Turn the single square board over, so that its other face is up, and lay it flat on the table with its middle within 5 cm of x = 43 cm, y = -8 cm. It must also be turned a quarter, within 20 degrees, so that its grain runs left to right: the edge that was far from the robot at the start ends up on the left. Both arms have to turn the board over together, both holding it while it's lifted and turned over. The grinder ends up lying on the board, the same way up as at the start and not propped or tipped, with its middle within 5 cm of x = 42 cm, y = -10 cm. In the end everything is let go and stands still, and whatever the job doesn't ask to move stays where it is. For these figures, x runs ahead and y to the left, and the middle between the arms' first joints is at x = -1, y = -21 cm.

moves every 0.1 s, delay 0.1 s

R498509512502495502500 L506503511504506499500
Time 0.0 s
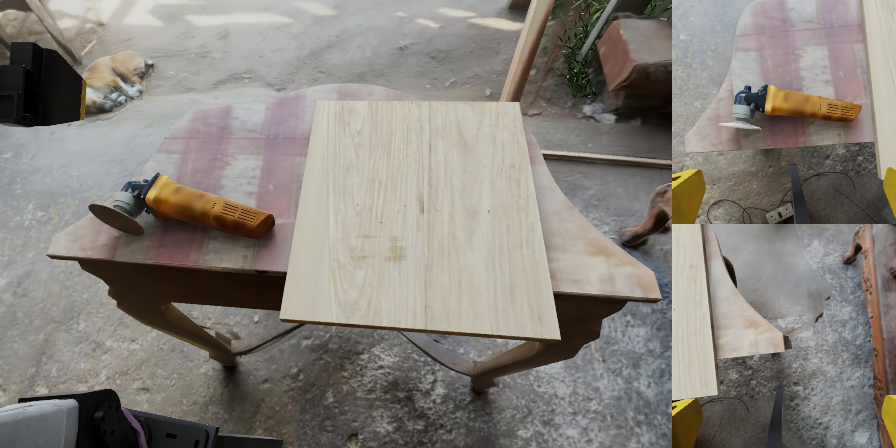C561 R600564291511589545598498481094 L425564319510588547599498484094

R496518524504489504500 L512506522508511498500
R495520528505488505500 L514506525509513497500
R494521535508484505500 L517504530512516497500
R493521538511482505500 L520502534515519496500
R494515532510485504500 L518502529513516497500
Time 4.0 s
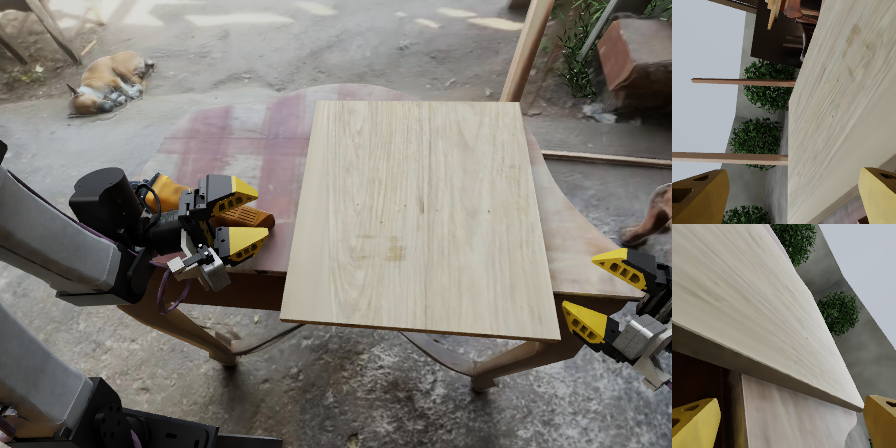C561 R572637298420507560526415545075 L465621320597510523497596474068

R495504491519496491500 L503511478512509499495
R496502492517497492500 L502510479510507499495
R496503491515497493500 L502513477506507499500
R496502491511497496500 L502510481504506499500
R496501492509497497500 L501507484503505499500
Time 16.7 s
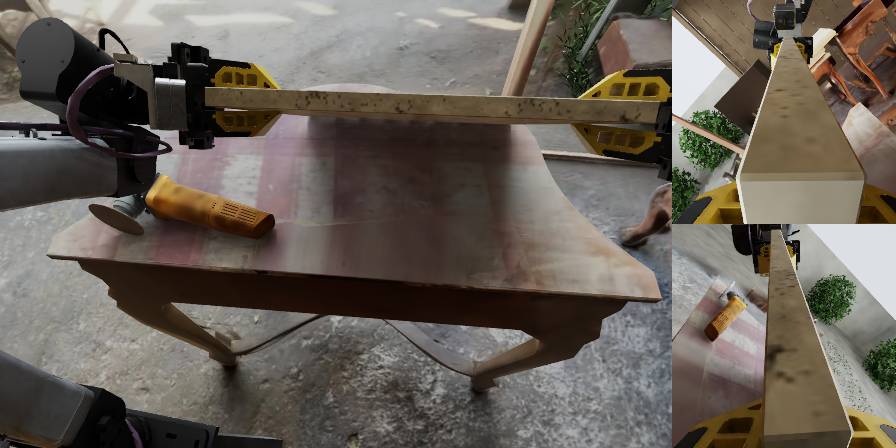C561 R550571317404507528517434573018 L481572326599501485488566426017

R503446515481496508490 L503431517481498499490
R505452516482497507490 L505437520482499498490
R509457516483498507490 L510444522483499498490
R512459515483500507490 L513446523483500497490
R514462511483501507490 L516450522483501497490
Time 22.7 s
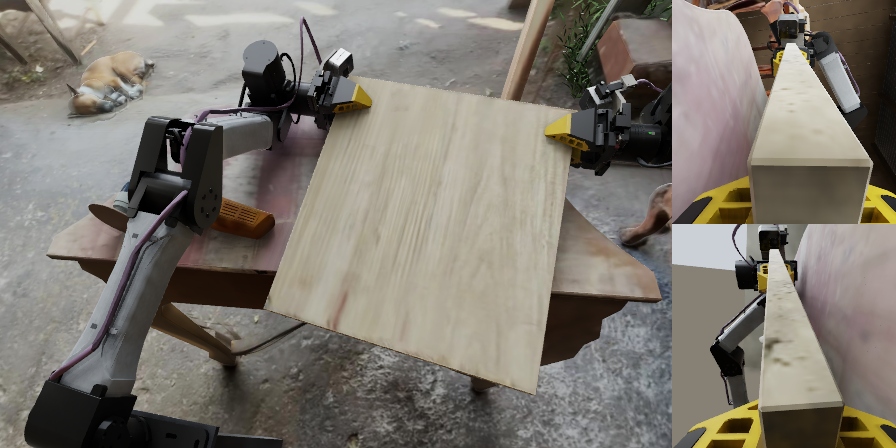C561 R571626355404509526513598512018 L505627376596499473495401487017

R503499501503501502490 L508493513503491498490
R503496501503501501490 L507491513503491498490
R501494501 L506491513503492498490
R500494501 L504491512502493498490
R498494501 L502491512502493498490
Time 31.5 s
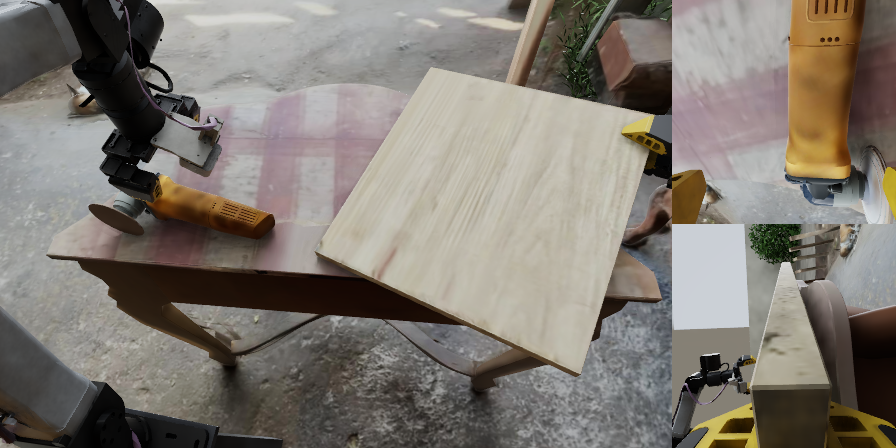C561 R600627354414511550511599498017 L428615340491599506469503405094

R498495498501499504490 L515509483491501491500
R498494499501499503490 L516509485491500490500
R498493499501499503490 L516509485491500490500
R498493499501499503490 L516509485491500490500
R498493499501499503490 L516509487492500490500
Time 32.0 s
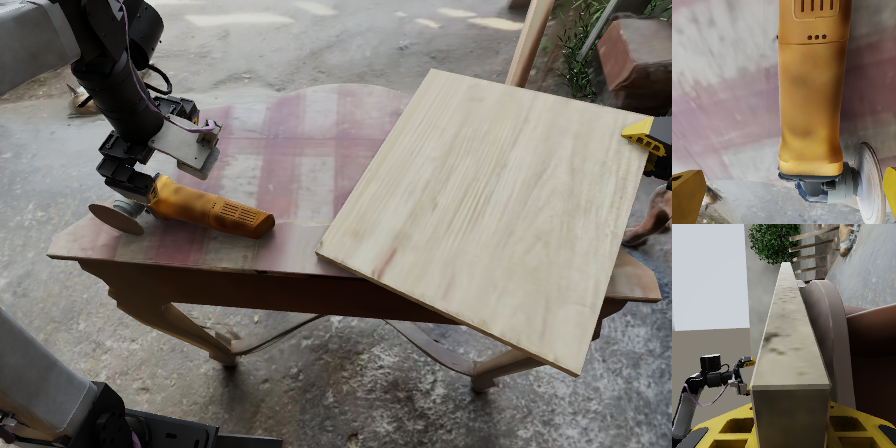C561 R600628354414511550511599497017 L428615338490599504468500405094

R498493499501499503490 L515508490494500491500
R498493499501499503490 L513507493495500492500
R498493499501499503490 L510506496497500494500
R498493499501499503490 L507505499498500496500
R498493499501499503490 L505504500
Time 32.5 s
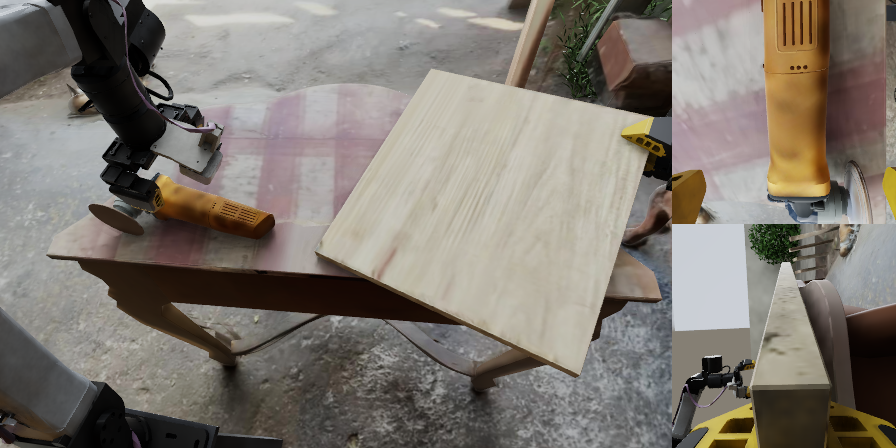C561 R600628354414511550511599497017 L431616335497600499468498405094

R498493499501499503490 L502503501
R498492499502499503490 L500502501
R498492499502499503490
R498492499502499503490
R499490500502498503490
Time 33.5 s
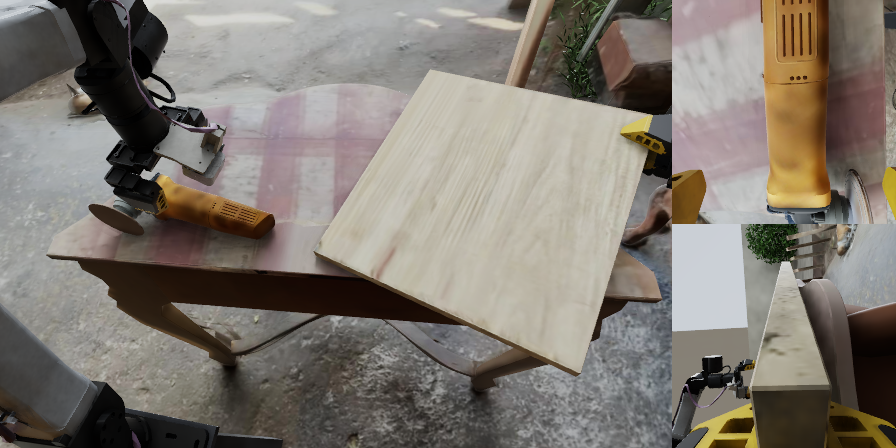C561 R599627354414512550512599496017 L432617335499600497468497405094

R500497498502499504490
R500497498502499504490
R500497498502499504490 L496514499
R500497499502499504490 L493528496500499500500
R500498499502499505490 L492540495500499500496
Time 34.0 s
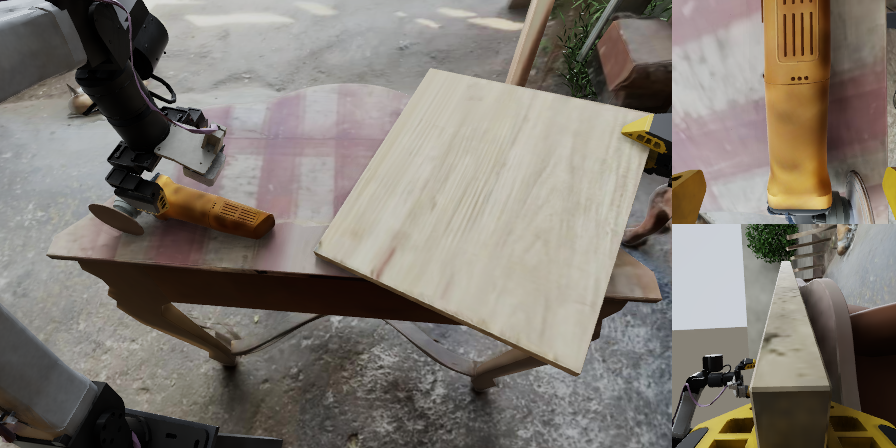C561 R599626354414512549512599497017 L432619334499600497468497405094

R500498499502499505490 L493543499
R500499499502499505490 L495538506504500500488
R500499499502499505490 L498534508504500500490
R500497499502499505490 L499525509505500500488
R500495498503499504490 L499519508504500500493
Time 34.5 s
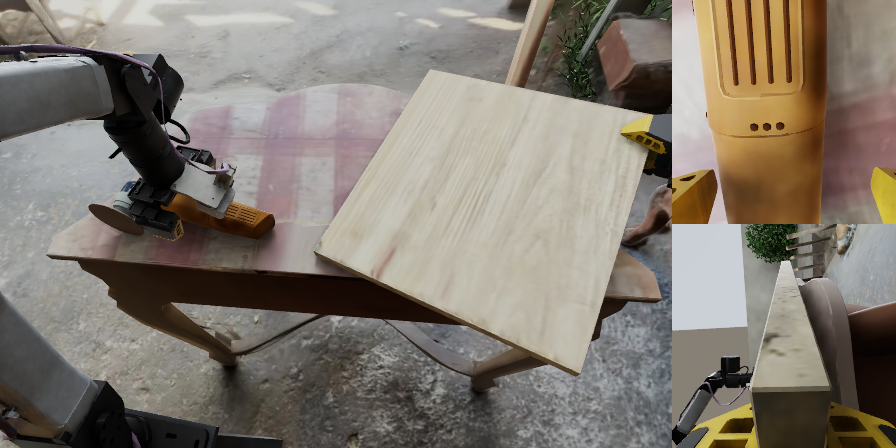C561 R600627354414512549512599496017 L430634331499600494469494405080

R499493498503499504490 L498511506503500500460
R499492499504499504490 L498506505502500500460
R499492499504499504490 L498504502501500500460
R499492499504499504490 L497503498500500501460
R499492499504499504490 L497503498500500501460
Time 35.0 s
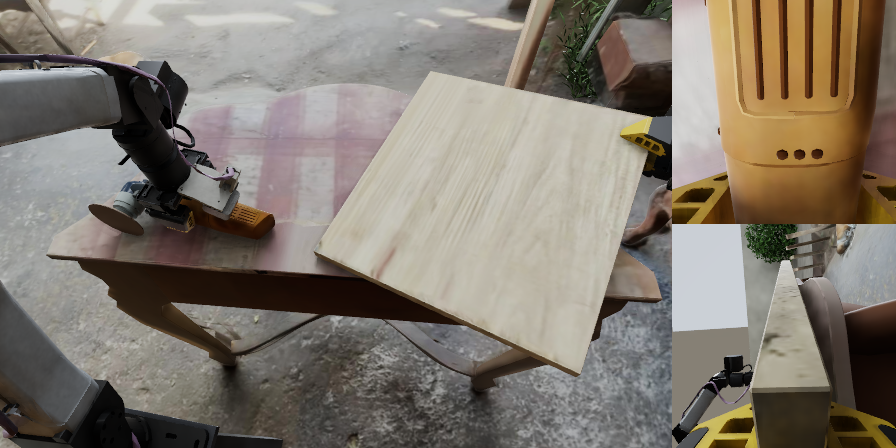C561 R600628354414512549512599495017 L430637334499600498468498405051

R499492499504499504490 L497503498500500501460
R499492499504499504490 L497497498
R499492499503499504490 L497491498
R499492499503499504490 L497478498
R498492499503499504490 L497466498
R498492499503499504490 L497454498
R499492499503499504490 L497443498
R499492499503499504490 L498438503
R499492499503499504490 L500438509506500500490
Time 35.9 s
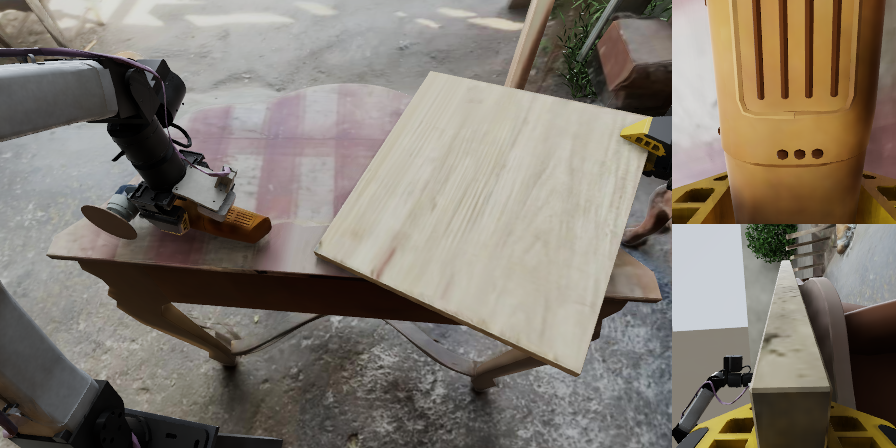C561 R600628354414512549512599495017 L430634331499600491469491405051

R498492499503499504490 L500444510508500500490
R499492499503499504490 L500449507508500500490
R499492499503499504490 L499454504507500500490
R499492499503499504490 L499456504507500500490
R498492499503499504490 L500456506508500500490
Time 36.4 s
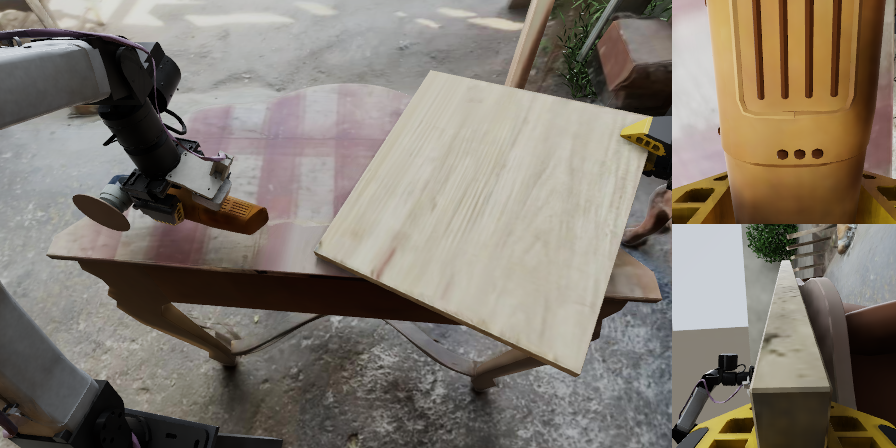C561 R600628354414512549511599496017 L430630331499599490469490406051

R499493499503499504490 L500456508509500500490
R499493499502499504490 L500456509510501500490
R499493499502499504490 L500456509509500500490
R499493499502499504490 L500459508509500500490
R499493499502499504490 L500464506509501500490
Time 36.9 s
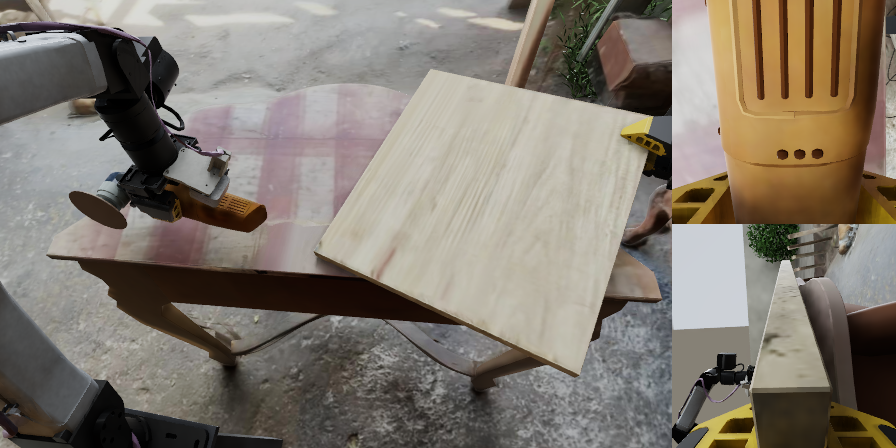C561 R600628354414511549511599497017 L430627332499599490469490405051

R499494499501500504490 L500473503507500500490
R499494500501500504490 L500484500504500500490
R499494500501500504490 L500494501
R499494500501500504490 L501501504
R499491500501499503490 L501502506
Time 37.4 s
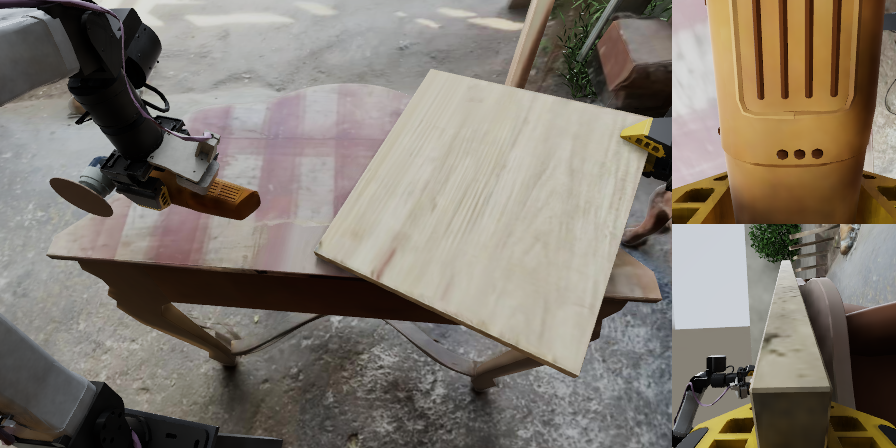C561 R600629354414511549510599497017 L430619332499600495469495405051

R498488500502499503490 L501502507
R499487501502499502490 L501502507
R498487501502499502490 L501502506
R499487501502499502490 L501502505
R499487500502499502490 L500502503
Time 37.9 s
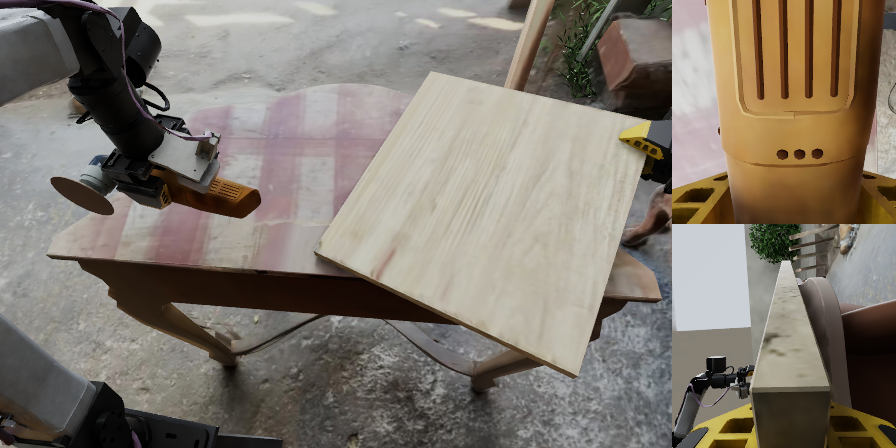C561 R600629354414511550510599496017 L430619333499600496469496405051

R499487500502499502490 L500502501
R499488500502499502490
R499489500502499503490
R499491499501499503490
R500493498501500503490
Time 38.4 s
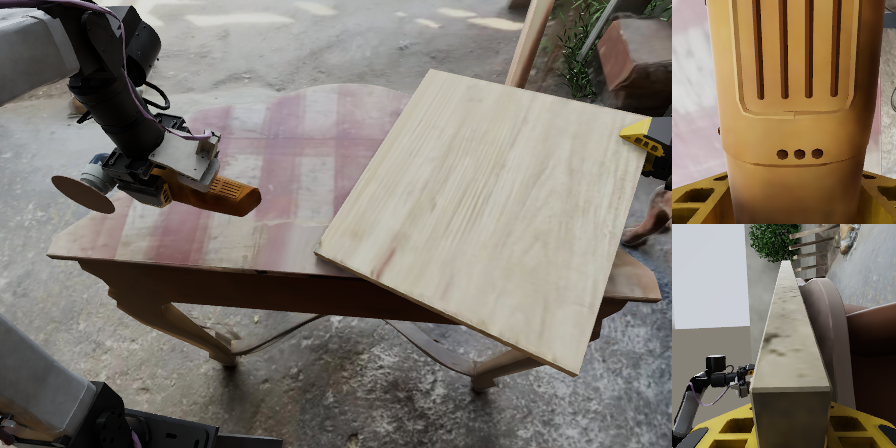C561 R600628354414511549511599497017 L430619333499600497469497405051

R500494498501500503490
R500494498501500503490
R500494498501500503490
R500495499501500504490
R500497499500500504490
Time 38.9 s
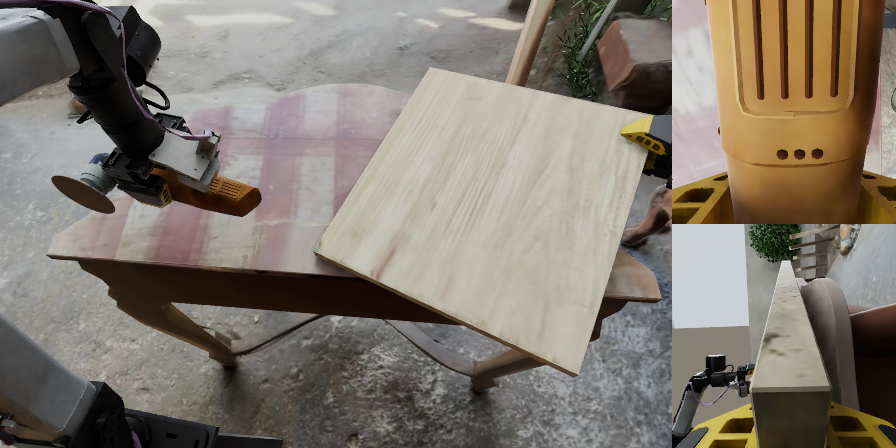C561 R599627354414511549511599498017 L430619333499600497469497405051

R499498499500499504490
R499496499501499504490
R499495499501499503490
R499495499501499503490
R499495499501499503490
R499495499501499503490
R500494499499500504490
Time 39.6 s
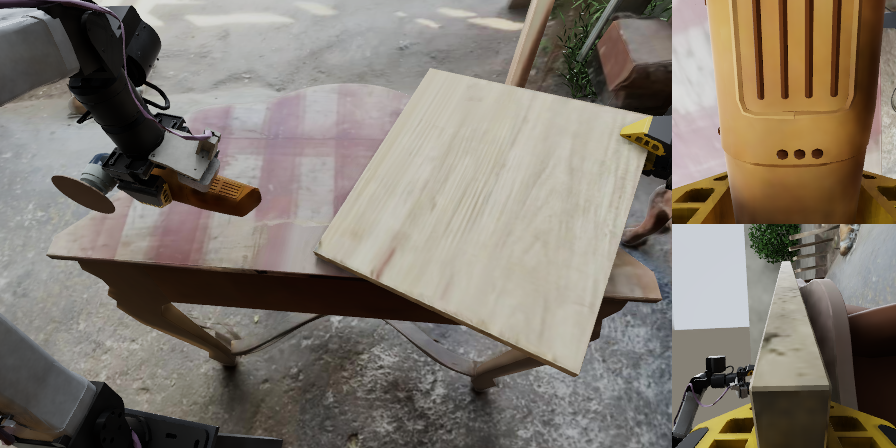C561 R599628354414511550511599497017 L430619333499600497469497405051

R501493499497502504490
R496492500496503503490
R491490502495503502490
R484487507497504500490
R478487512498504500490
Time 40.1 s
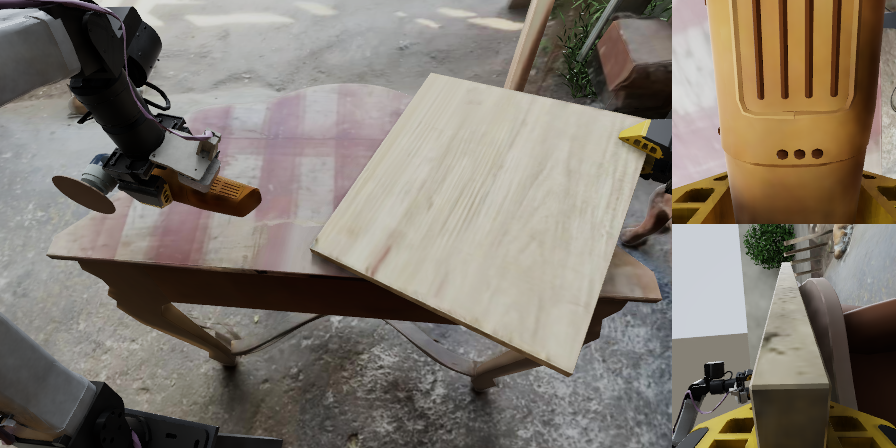C561 R599628353416513552512599494017 L430619333499600497469497405051

R474491513497505500490
R473496516496508500490
R473499517495511500490
R473501519494515501490
R472499524495520502490
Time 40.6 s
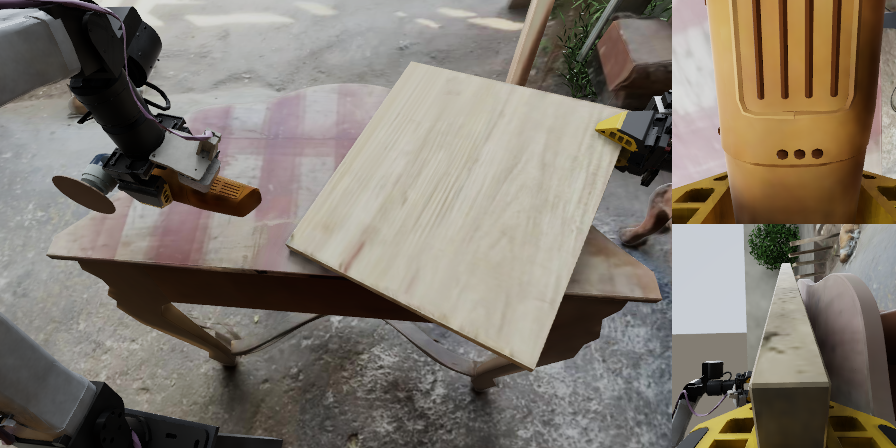C561 R588625355416512553513599498017 L430619333499600497469497405051

R470496529498524502490
R471492533499529502490
R476488537501533502490
R493485535502531501490
R502481537504534501490
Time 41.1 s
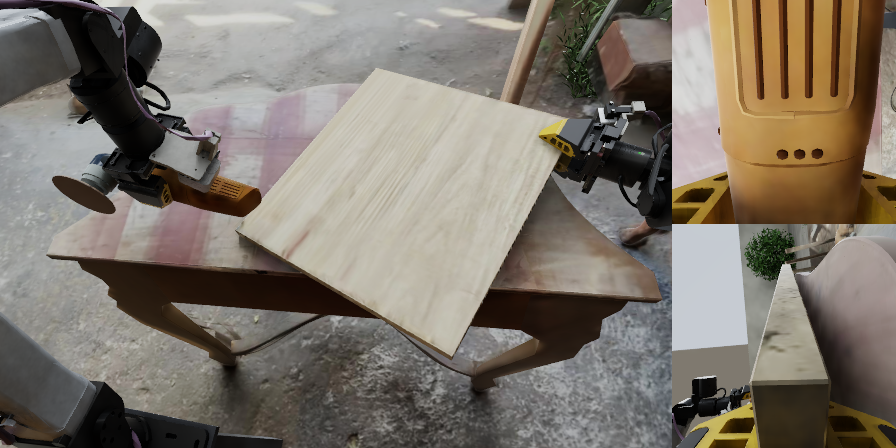C561 R568628356419514557511599492017 L430619333499600497469497405051

R509479538506536500490
R516478536507535500490
R519478537507537500490
R521479538508538501490
R524479536508537501490
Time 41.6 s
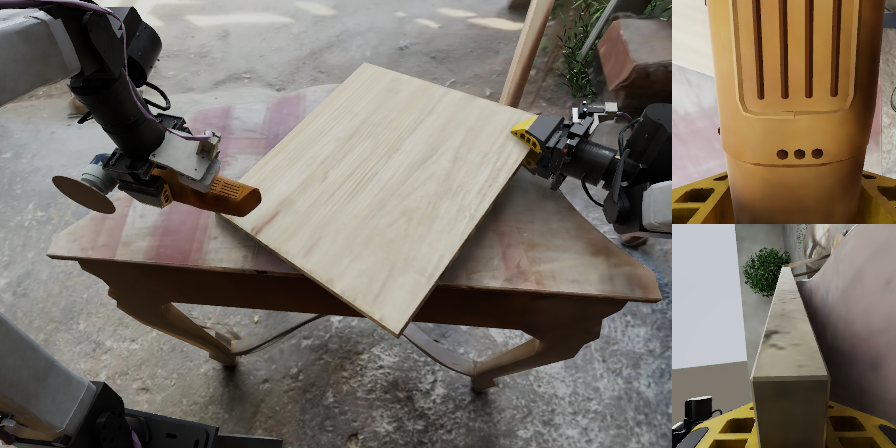C561 R560628359425515564511599489017 L430619333499600497469497405051

R527479536509538501490
R530479535509539501490
R532479533509538501490
R535479534510540501490
R537480534510541501490
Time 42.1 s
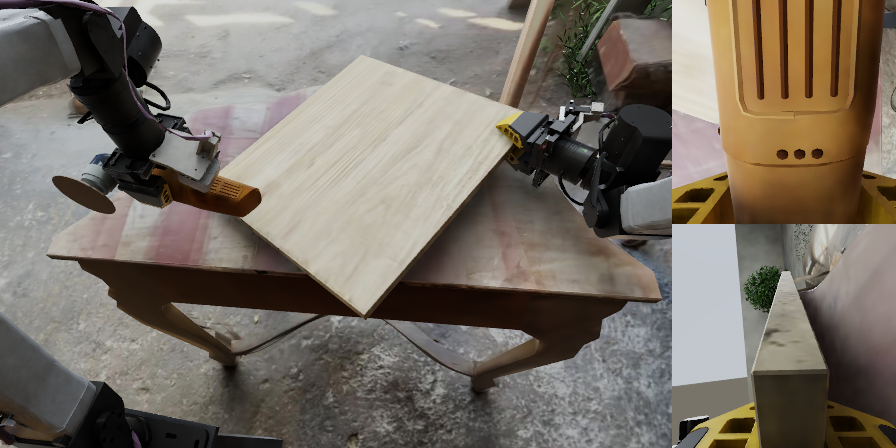C561 R555628362430516570511599488017 L430619333499600497469497405051

R539481534509542501490
R542482533509543500490
R545482531509541500490
R547483528509539500490
R548484526509537500490
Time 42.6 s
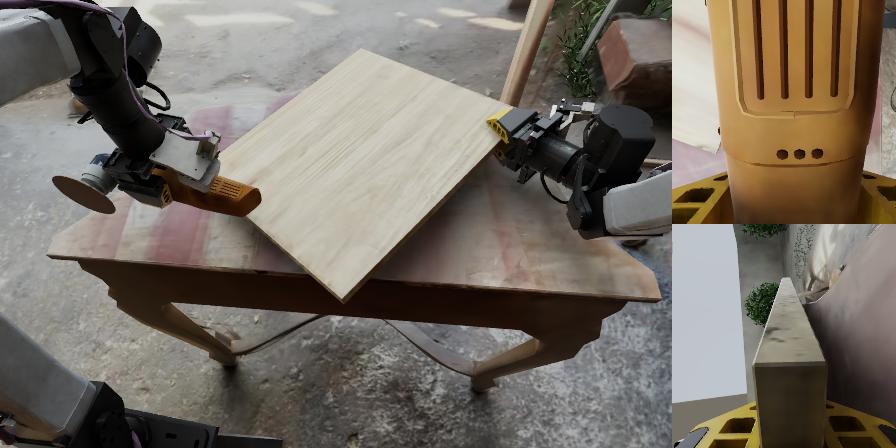C561 R552628365436516575511599488017 L430619333499600497469497405051

R547484524509536500490
R547484524509535501490
R547484524509535501490
R547483524509534500490
R547483525508533500490
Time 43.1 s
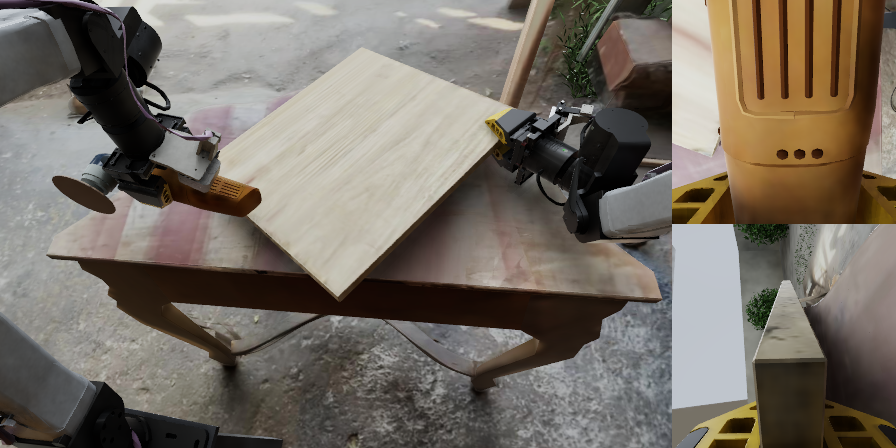C561 R551628364439516577510599488017 L430619333499600497469497405051

R546483525508532500490
R544482524508530500490
R540483522508527500490
R536483519508524500490
R530483516508520499490
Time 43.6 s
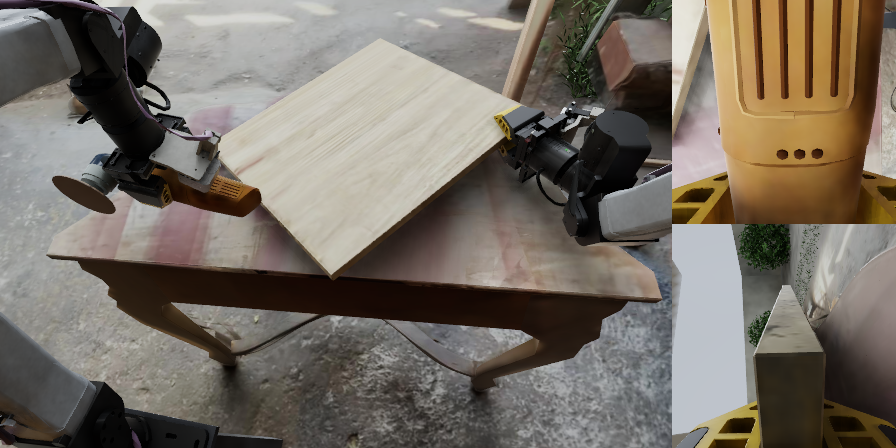C561 R556628367449516584509599487017 L430619333499600497469497405051

R524484513508516499490
R517484511508512499490
R511485508507508499490
R506486506507505499490
R502486504507503499490
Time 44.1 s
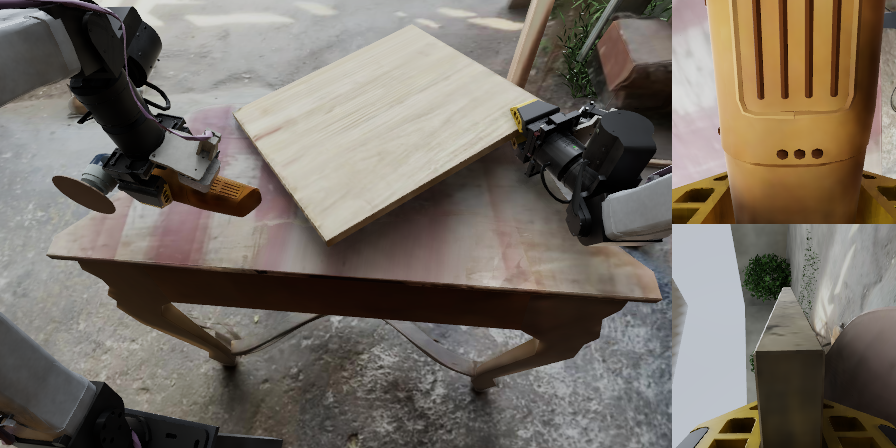C561 R562628370461516591508599486017 L430619333499600497469497405051

R500486503507501499490
R499486503506500499490
R498486502506500499490
R498486502506500499490
R498486503506500499490
R499486503506500499490
R498486502506500499490
R499486502506500499490
R499487502506500499490
R500487502506500499490
R493487492505503500506
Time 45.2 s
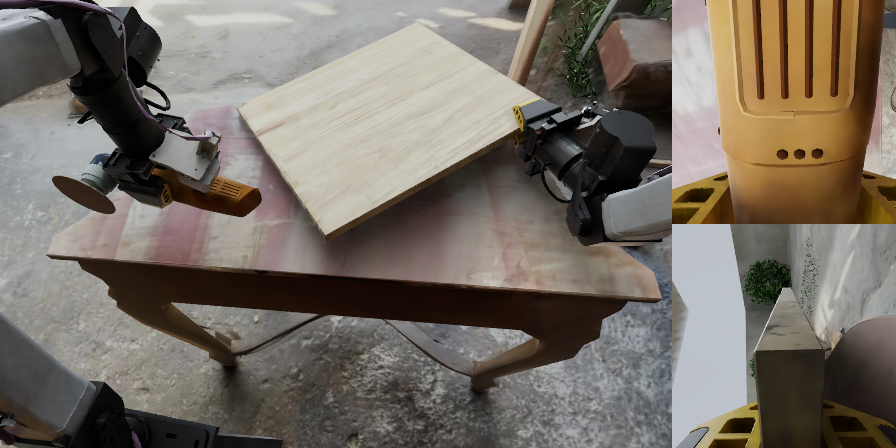C561 R563628370463516592508599486017 L430619333499600497469497405051

R487488482503506501500
R482490470502509501500
R476491461501509500500
R480490471503505500500
R479492470504505499500
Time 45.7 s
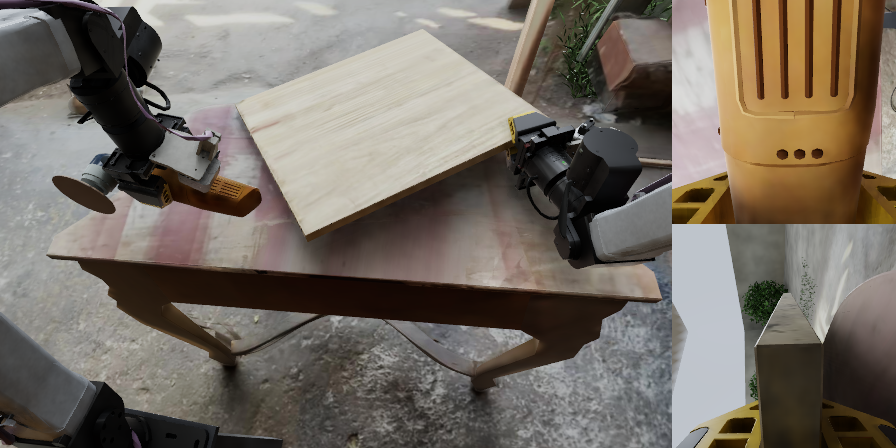C561 R559627363474517595507598484017 L430619333499600497469497405051

R477495467505505499500
R476496463505505498500
R474496461505506498500 L507500502500501500490
R472496460505506497500 L513500503
R474496461505505497500 L515500504
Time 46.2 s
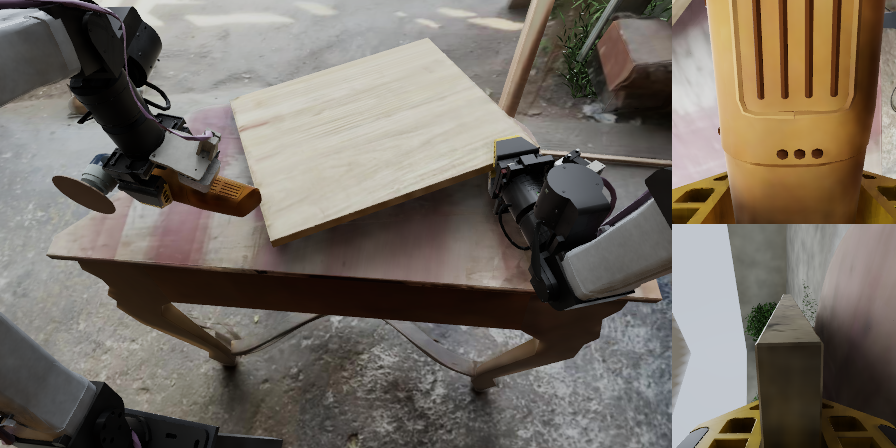C561 R552627352486517598505599484017 L430619333499600497469497405051

R474494460505505496500 L521500506500501499490
R475494458505505496500 L525498509501501499490
R477493460505505495500 L524496511
R476493458504505495500 L530494513502501499490
R476494457504506495500 L534494513502501499490
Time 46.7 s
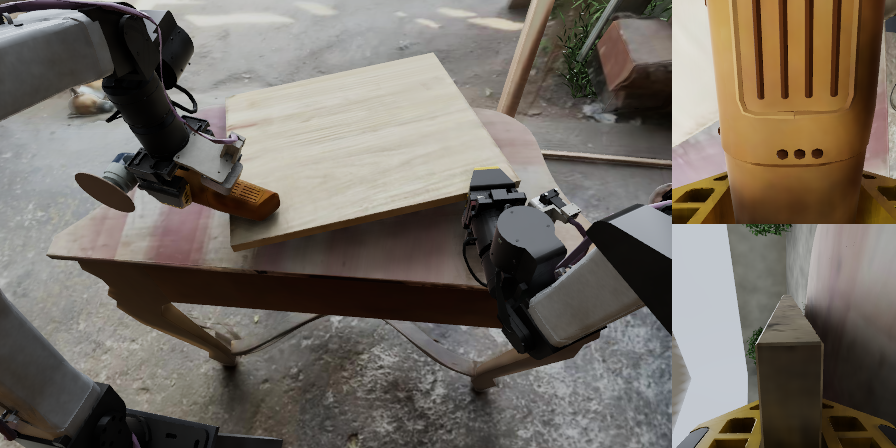C561 R542627339499517599503599483017 L437621334497600495465495406051

R478495459504505495500 L533495512
R479497458503505495500 L537497512502501499490
R480499458503505495500 L540497512501501499490
R481500459502505496500 L538497512
R482504458502505497500 L541497513502501499490
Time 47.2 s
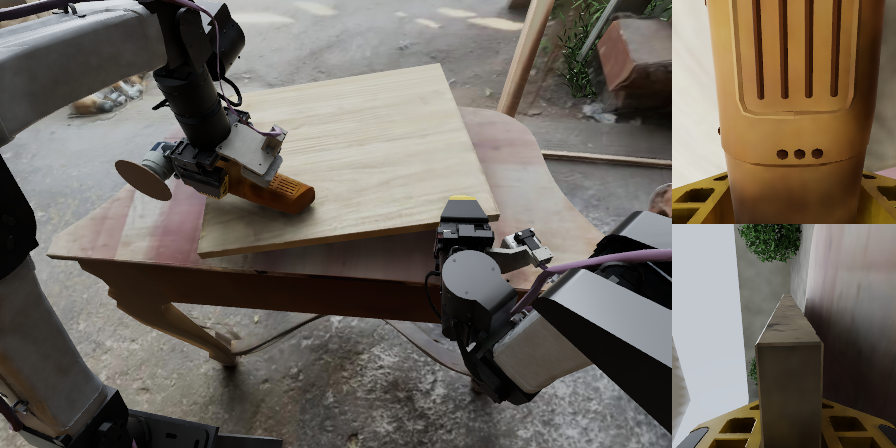C561 R532625326512514598505599486017 L451622338497600496461495408051

R483508458501505497500 L542497512502501498490
R484511460500505498500 L540497511
R485517461501506499500 L542499511501501499490
R486523462501506500500 L544500511
R489525469501506501500 L538499509501500499490
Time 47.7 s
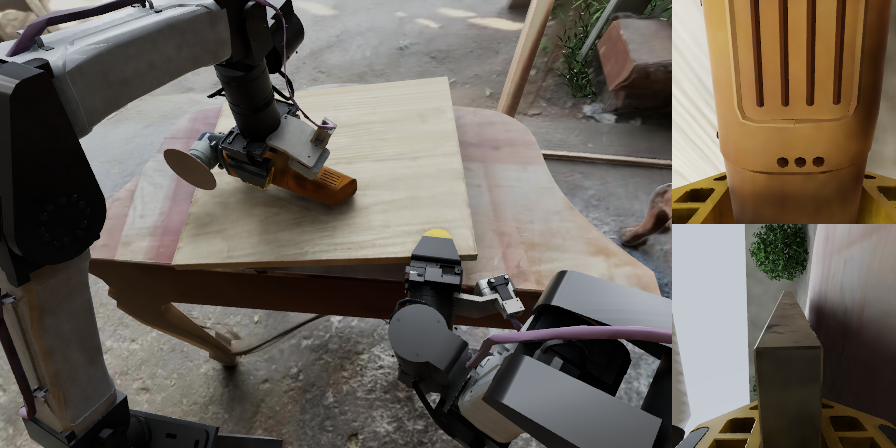C561 R523624312522509597507599489017 L466624342497600496457495410051

R491528473501505502500 L537499509501500499490
R494529477501504502500 L532497507501500499490
R498529481501503501500 L525496506
R502529486 L522495505501500499490
R505528489500501501500 L518493503
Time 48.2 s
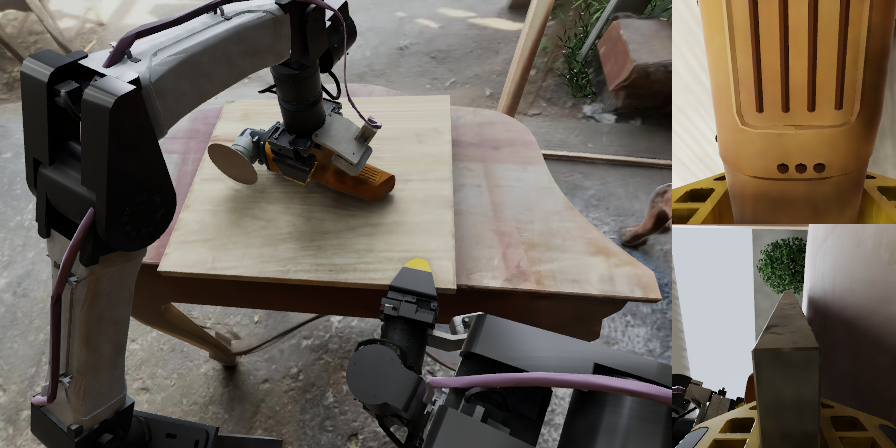C561 R517628304528506596504600492017 L480627346497600497454496411051

R506527491 L517491503
R507525492500501500500 L515491503
R507524492 L513490501501500498490
R508523493 L511490500
R509523493499501499500 L511490500
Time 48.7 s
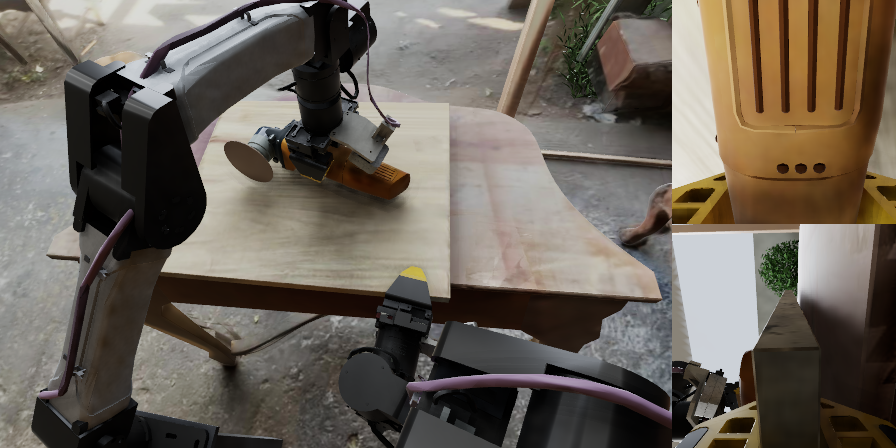C561 R516632303529505595501600494017 L485629348496600496453495412051

R510523493 L512490501
R510523493 L514491502501500498490
R510522493 L511490501
R511520493499501497500 L508490499
R511519493499501497500 L505489498
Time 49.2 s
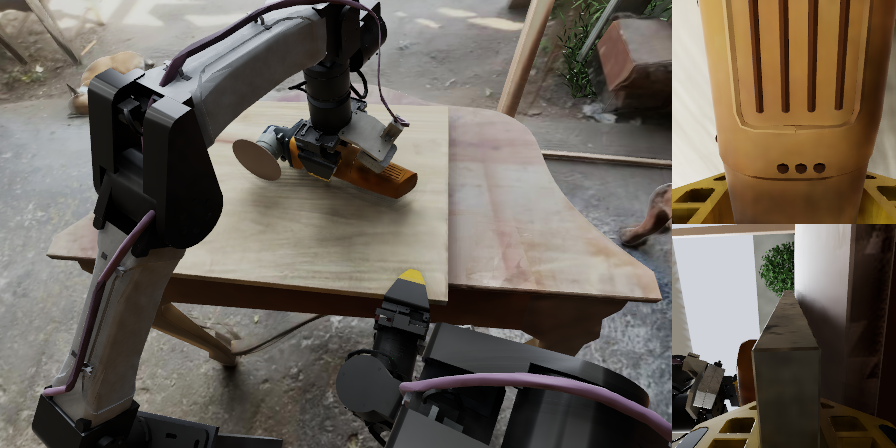C561 R516634303530505595500600495017 L488629348496600496453495412051

R511518493499501497500 L504488499
R512517493499501497500 L504488499
R512515494499500497500 L504488500
R511511494498500496500 L504489500
R509506495499500496500 L504491500
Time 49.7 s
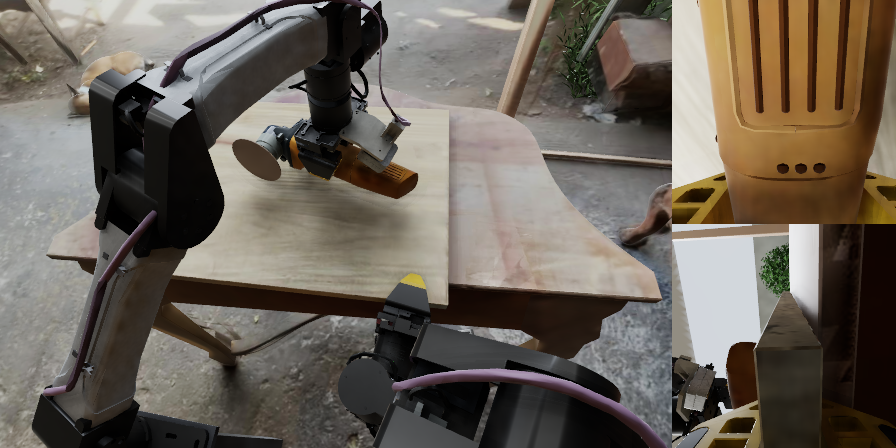C561 R517637302530505595499600495017 L488629348496600496453495412051

R506505497499500497500 L504493499
R504504498 L503495499
R503503499 L502496499
R502502499 L501496500
R501502499 L500496501
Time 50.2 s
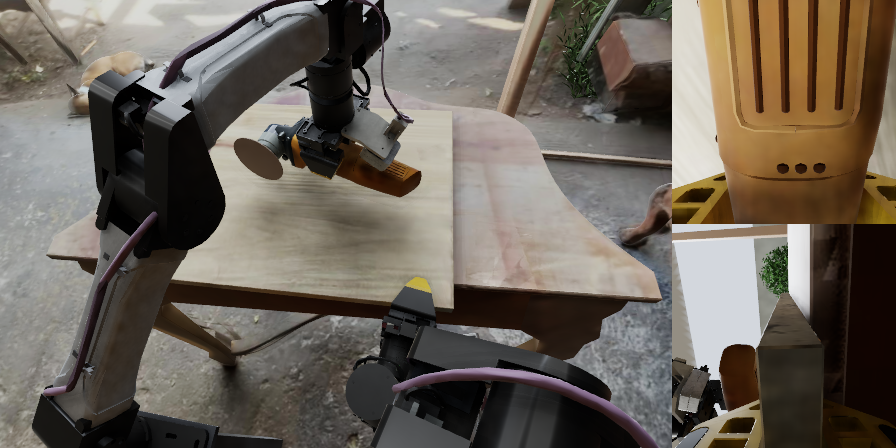C561 R518638301530505595499600495017 L489628348497600496453495412051

R501502500 L500496501
L500496501
L500497501
L500497501
L500497501
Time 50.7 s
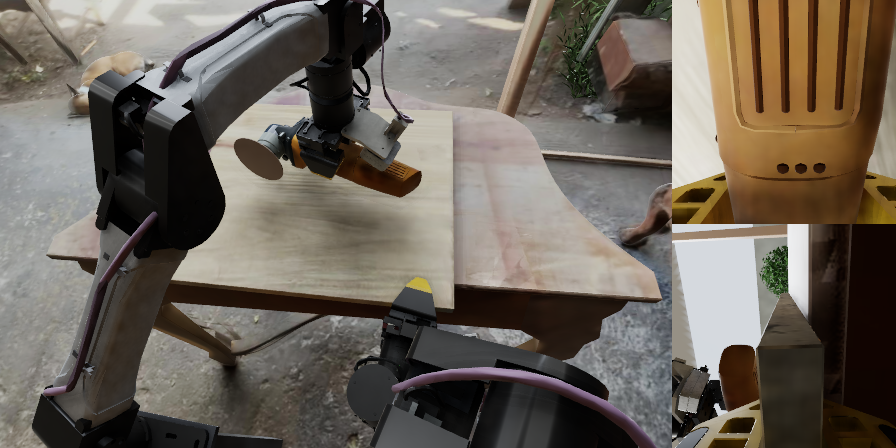C561 R518638301530505595499600495017 L489628348497600496453495412051

L500497501
L500497501
L500497501
R500501500499500498523 L500504501
R500501500499500498523 L500512501
R501502493495498490518 L500517501
R499504487491493482505 L499519500
R499505481487491475507 L500514501
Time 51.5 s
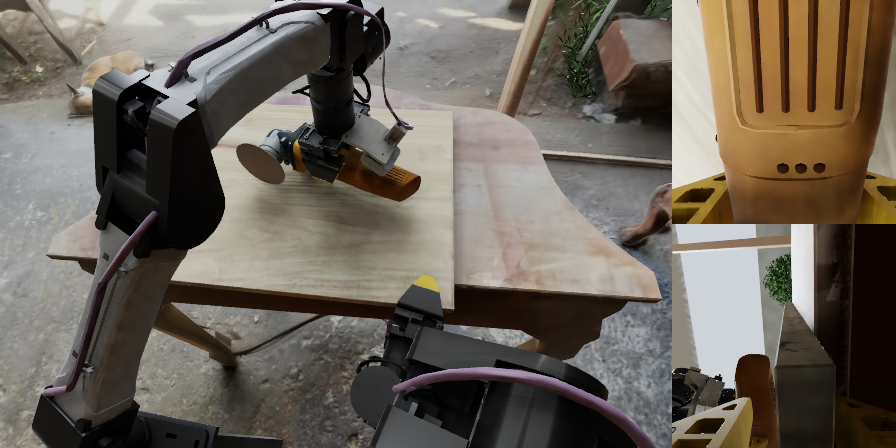C561 R521637300534504594500600496041 L489632348497600495453494412051

R496505479486489470505 L501510502
R496507479485489467507 L501508503
R499511478484489463505 L500510503
R501513478484489461506 L500509503502500499528
R501512479484488461500 L501509502502501500528
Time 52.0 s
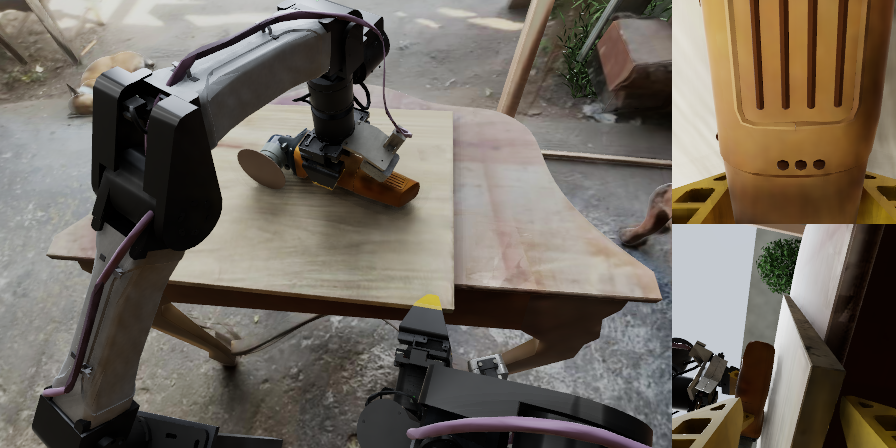C561 R522635291527505596523597488051 L489633347497600496453495412052

R501510481484488461505 L501506502501501500531
R502508483484488461500 L498519499497500503508
R499501491483488461506 L495531495492500506500
R498497497481488460500 L492532490489500509500
R500491513479490463506 L488525484488500509500
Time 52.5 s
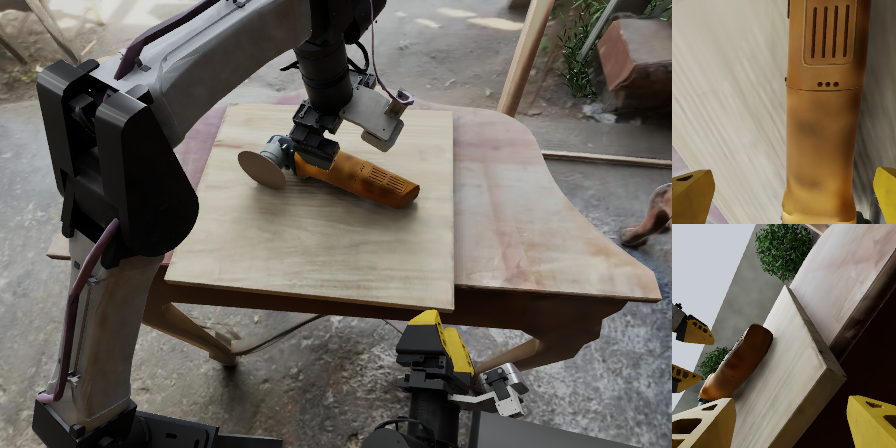C561 R522631285520508598552584483059 L491618351505600508453509412084

R504488525477493466500 L485520480488500509500
R513494532476496469505 L479521472487500509500
R516500532476497473500 L476517469488500509500
R512510521477495476500 L478523473489500508500
R511514515479495479500 L479529475489501508500
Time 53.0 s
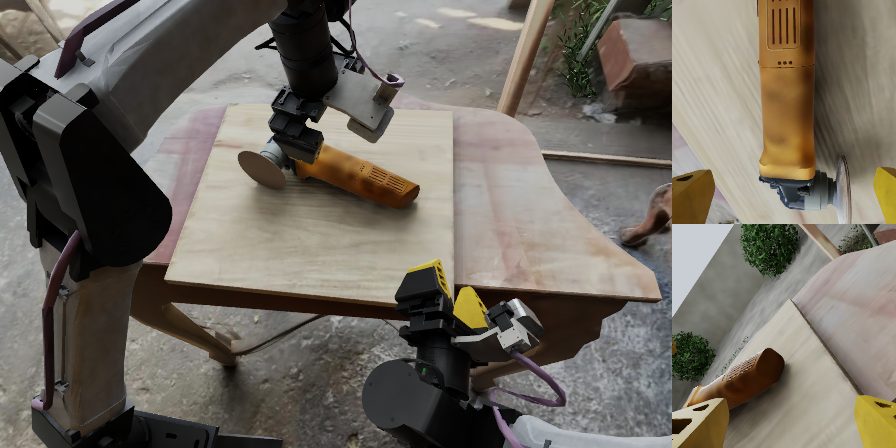C561 R526618297524517596565570472066 L486605344505600507453508412084

R510515510480495483500 L480538477489501508500
R509512509482496486500 L482543478488501509500
R507511506484496489500 L488543486490501508500
R505511504485496490500 L491541491491501507500
R505512503486496490500 L491543492491501507500
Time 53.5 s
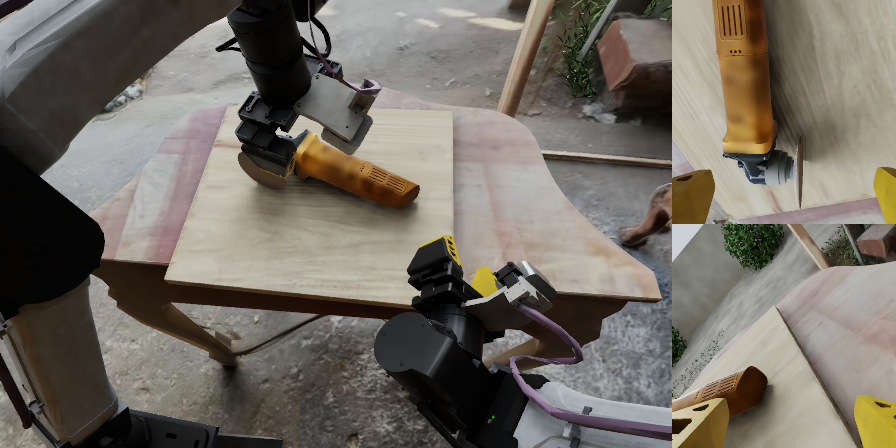C561 R530617303527523593571561464066 L480600335504600506453507412084

R505511503487496491500 L491544492491501507500
R505510502487496492500 L491544494491501507500
R504509501488496493500 L492543495491501507500
R502509500488496493500 L494544498491501507500
R500510499489496493500 L493545497491501507500
